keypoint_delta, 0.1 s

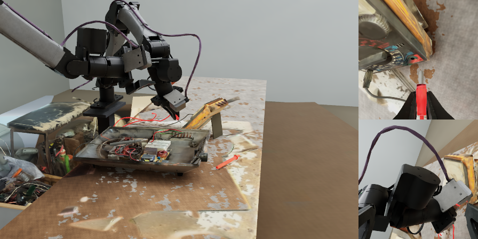R -93 188 1053, 79 13 60, 21 86 -47, 88. L -14 380 1202, 35 93 11, -79 35 -50, 9. Camera 448, 0 31 95, 100 0 0

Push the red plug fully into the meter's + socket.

R500500500499496502501504498 L508502502506498504492504495
